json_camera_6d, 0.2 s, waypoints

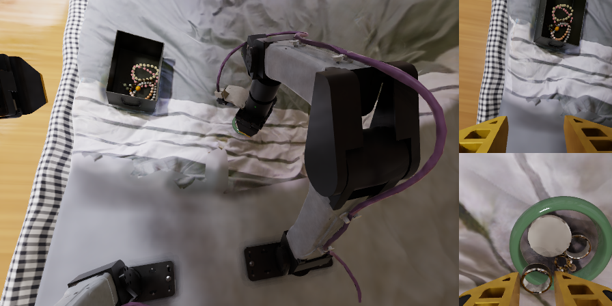R 53 -70 633, -14 44 89, 49 -75 45, 21. L -272 -77 294, -13 -18 98, 99 -10 12, 39. Camera 591, 8 -33 -94
{"right": {"position": [0.053, -0.070, 0.633], "rotation": [-0.863, -0.493, 0.112, 0.487, -0.751, 0.446], "gripper": 0.021}, "left": {"position": [-0.272, -0.077, 0.294], "rotation": [-0.081, -0.979, -0.189, 0.988, -0.104, 0.115], "gripper": 0.039}}

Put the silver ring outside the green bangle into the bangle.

{"right": {"position": [0.049, -0.078, 0.637], "rotation": [-0.856, -0.510, 0.085, 0.494, -0.757, 0.428], "gripper": 0.009}, "left": {"position": [-0.271, -0.077, 0.294], "rotation": [-0.081, -0.979, -0.189, 0.988, -0.104, 0.115], "gripper": 0.038}}
